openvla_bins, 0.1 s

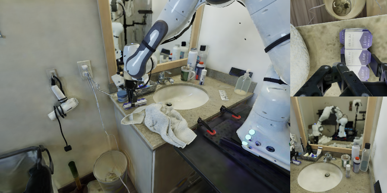R -85 41 866, -5 87 49, -41 -46 79, 45. Camera 498, 0 -86 -51

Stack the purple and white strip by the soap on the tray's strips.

127 128 129 129 128 128 32
